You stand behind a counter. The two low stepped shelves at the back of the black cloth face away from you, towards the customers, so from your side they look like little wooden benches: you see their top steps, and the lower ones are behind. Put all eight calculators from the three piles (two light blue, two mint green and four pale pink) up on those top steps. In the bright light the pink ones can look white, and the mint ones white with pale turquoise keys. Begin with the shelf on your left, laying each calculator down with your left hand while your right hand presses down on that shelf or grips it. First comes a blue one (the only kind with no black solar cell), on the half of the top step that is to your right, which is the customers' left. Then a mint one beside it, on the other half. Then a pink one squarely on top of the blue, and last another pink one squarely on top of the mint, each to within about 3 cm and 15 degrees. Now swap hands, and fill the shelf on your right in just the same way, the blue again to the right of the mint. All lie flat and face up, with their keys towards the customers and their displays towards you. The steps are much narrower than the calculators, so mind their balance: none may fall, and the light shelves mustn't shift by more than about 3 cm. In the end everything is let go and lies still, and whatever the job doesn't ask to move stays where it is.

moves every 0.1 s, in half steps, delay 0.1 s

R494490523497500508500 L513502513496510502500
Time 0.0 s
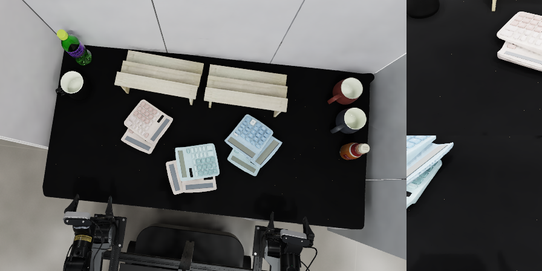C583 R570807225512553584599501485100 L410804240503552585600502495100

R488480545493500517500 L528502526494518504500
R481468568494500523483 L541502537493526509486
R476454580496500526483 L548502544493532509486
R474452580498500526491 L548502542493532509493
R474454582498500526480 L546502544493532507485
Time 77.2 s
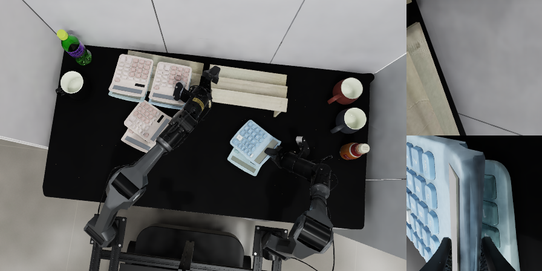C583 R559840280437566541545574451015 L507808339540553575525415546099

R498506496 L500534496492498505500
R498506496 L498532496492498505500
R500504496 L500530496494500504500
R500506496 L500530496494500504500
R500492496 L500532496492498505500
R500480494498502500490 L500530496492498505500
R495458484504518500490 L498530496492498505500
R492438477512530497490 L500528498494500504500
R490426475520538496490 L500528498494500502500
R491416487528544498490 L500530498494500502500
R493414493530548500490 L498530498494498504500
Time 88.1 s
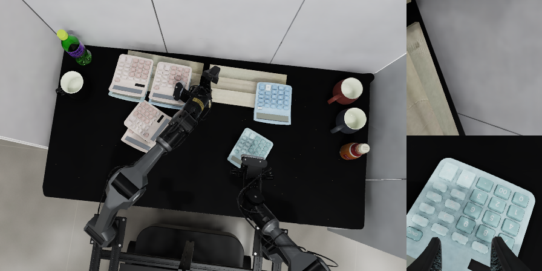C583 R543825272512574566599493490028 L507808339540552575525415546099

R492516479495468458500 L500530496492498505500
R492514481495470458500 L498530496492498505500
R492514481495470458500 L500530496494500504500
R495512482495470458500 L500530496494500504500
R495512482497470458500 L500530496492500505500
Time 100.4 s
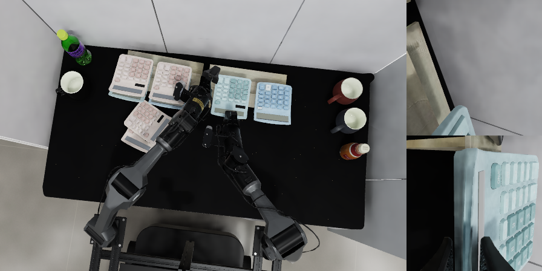C583 R520811310494564577509424564016 L507808340540552575525415546099

R498522498496500502511 L500530496492500505500
R502520498 L500528496494500504500
R504518498 L500528496494500504500
R504514500 L500530498492498505500
R502506500 L498530496492498505500
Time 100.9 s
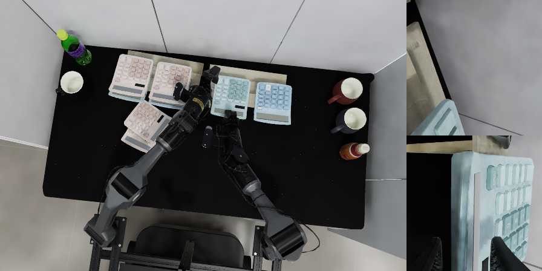C583 R520812310493564576510424565027 L507808340540552575525415546099

L498530496492498505500
L500530496494500504500
L500530496494500504500
L500530496492498505500
L498530496492498505500
L498530496492498505500
L500528496492498505500
L500530496492498505500
R501494492 L500530496492500505500
R501490486 L500528496492498505500
R502478474 L500528496494498504500
R505466465 L500528496494498504500
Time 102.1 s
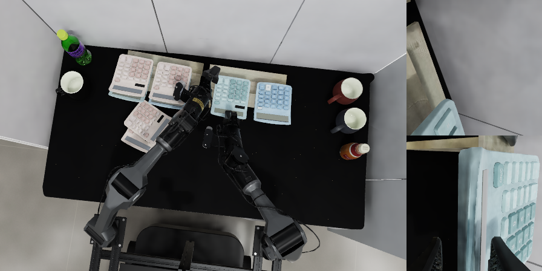C583 R521813309494565576510425565027 L507808340540552575525415546099

R494468454500496498500 L500530496492500505500
R486476447500490494500 L500530496492500505500
R468500446499482492500 L500530496492500505500
R454518452499478492500 L500530498494500504500
R439530467497474492500 L500528496494500504500
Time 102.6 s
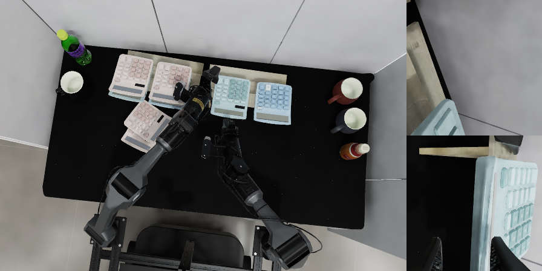C583 R518810300491566575505425566027 L507808340540552575525415546099

R426532482498474496500 L500528496492498505500
R435526493498478498500 L498530496492498505500
R432530501498478496500 L498530496492498505500
R426530508498476496500 L500530496492498505500
R417532511498474496500 L500530496492500505500
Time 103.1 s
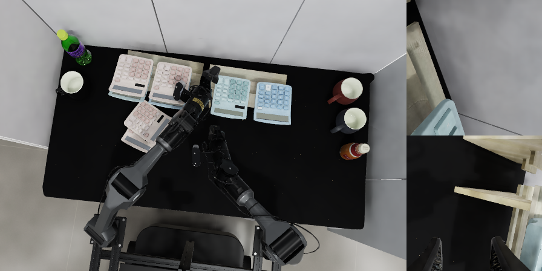C583 R505819297482569570491428569027 L507808340540552575525415546099

R410528507502468496500 L500528496494500504500
R406524504504464496500 L500528496494500504500
R420514500506468496500 L500528496492498505500
R418506499508466495500 L498530496492498505500
R411502495509466493500 L498530496492498505500
